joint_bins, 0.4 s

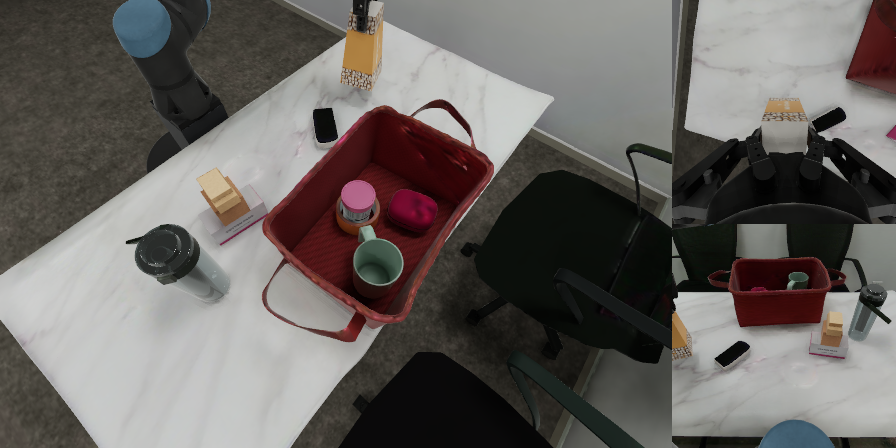R joints -150 -90 110 -110 -90 9, 342 349 214, 0 0 -100, 35 -94 0, 59. Camera 770 -222 603, -31 33 -89, 74 67 -1

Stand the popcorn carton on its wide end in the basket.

103 118 104 162 128 103 177
